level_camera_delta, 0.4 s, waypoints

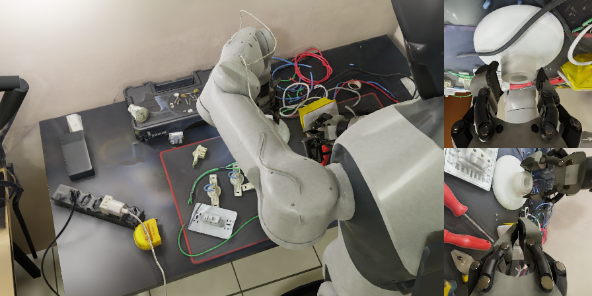R 232 1015 761, -64 60 49, -26 -76 59, 0. L 126 1073 819, 20 92 -33, 89 -4 45, 55. Camera 1119, 0 82 57, 100 0 0

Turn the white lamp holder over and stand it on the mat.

R500500500500500500501 L493505499501500503519
